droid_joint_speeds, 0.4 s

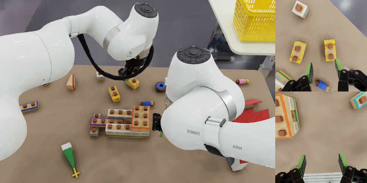R joints 39 -11 -2 -139 -1 128 39, 366 -131 118, -1 0 -100, -1 -100 0, 75. L joints -27 39 -12 -74 22 113 -95, 639 25 91, 15 16 -98, 79 -62 2, 52. Camera 12 -32 778, 62 3 -78, 4 -100 0

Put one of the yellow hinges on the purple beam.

[-0.01, -0.06, 0.00, -0.06, 0.00, 0.00, -0.01, 0.14, -0.05, 0.15, 0.03, 0.23, 0.05, -0.07, 0.08, 0.41]
